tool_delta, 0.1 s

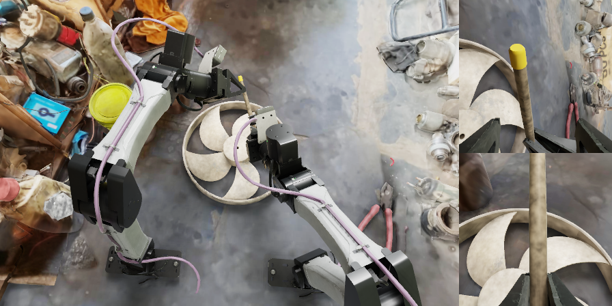R 79 720 365, -29 51 81, 94 0 33, 11. L 20 645 435, 80 56 21, 60 -75 -27, 50. Camera 898, 1 92 38, 100 -1 0

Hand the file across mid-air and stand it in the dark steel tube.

R514496498503506499489 L500493537502500497499
